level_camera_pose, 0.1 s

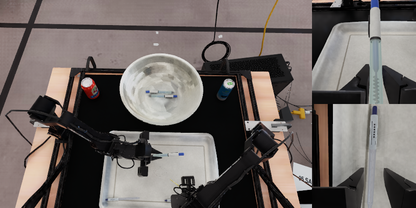R 117 986 21, -22 98 1, -5 -2 100, 22. L 15 919 194, 91 42 0, -2 3 -100, 13. Camera 1024, 0 90 43, 100 0 0
R529746255478598501495498600022 L504730298591542500498503400013

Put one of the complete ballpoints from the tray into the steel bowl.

R529746255478598501495498600023 L509722307589546500498504400000
